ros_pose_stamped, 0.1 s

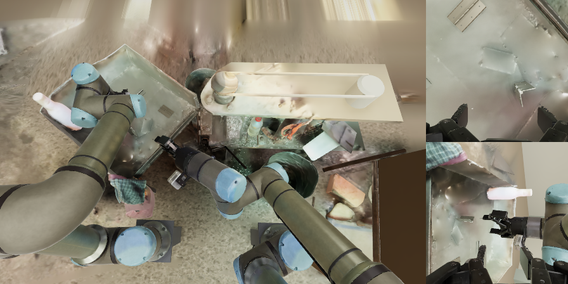R 319 182 792, 52 74 -43, 24 35 90, 46. L 511 424 598, 1 0 -100, -99 -16 -1, 88. Camera 77 0 1461, 35 2 -94, 2 -100 -1
right_pose: {position: {x: 0.3189, y: 0.1820, z: 0.7919}, orientation: {x: 0.253, y: 0.806, z: 0.510, w: 0.163}}
right_gripper: {position: 0.0457}
left_pose: {position: {x: 0.5108, y: 0.4240, z: 0.5979}, orientation: {x: -0.760, y: 0.650, z: -0.004, w: 0.001}}
left_gripper: {position: 0.0876}

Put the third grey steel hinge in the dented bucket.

right_pose: {position: {x: 0.3190, y: 0.1819, z: 0.7916}, orientation: {x: 0.252, y: 0.806, z: 0.511, w: 0.163}}
right_gripper: {position: 0.0454}
left_pose: {position: {x: 0.5327, y: 0.4245, z: 0.6128}, orientation: {x: -0.724, y: 0.690, z: -0.003, w: 0.000}}
